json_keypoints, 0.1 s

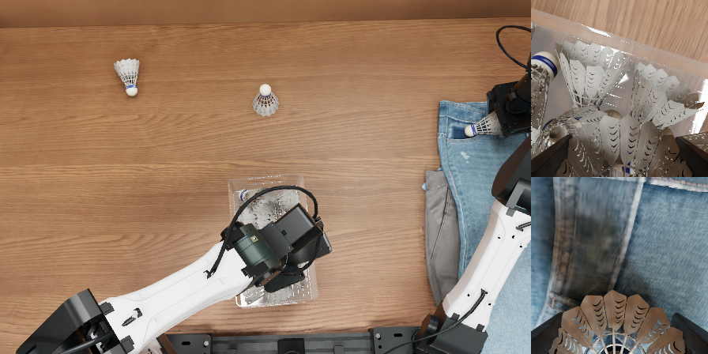R 447 -471 40, 0 -3 -100, -99 -14 0, 59. L 164 13 91, 15 -21 -97, -94 -34 -7, 59. Camera 18 42 939, 34 0 -94, -3 -100 -1
{"right": {"points": [446.7, -467.6, 160.2, 485.9, -466.0, 40.1, 407.6, -476.9, 40.5]}, "left": {"points": [145.5, 38.6, 207.1, 126.5, -0.4, 88.5, 200.5, 26.4, 94.1]}}

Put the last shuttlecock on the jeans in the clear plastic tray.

{"right": {"points": [446.5, -467.6, 164.9, 484.8, -466.1, 45.1, 409.7, -476.6, 44.9]}, "left": {"points": [145.7, 38.2, 207.0, 127.7, -0.7, 88.4, 200.1, 25.5, 94.0]}}
